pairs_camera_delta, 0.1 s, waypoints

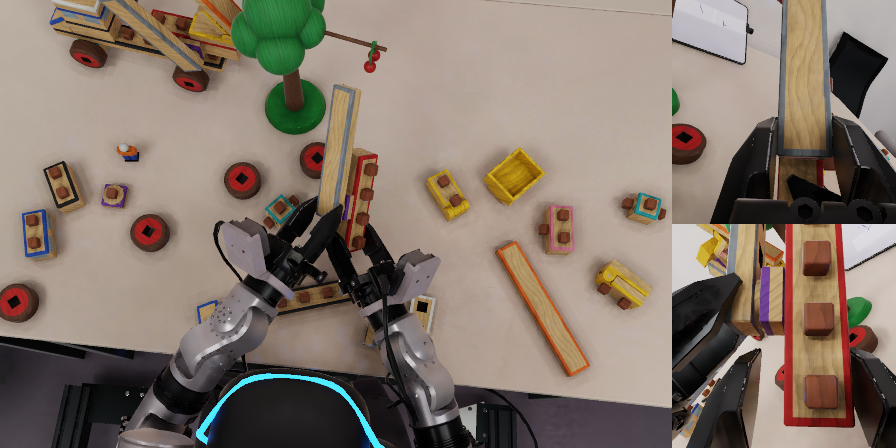R 12 4 841, -43 -89 17, 69 -20 69, 46. L -16 -19 797, 57 -79 20, 70 35 -62, 31. Camera 917, 0 -27 -96

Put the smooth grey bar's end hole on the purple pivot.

R: position x=+4 y=-2 z=+2 rotation rx=-0.4 ry=+0.7 rz=+1.4 grip=+3 | L: position x=+1 y=+0 z=-3 rotation rx=+0.8 ry=+0.8 rz=-0.6 grip=-31
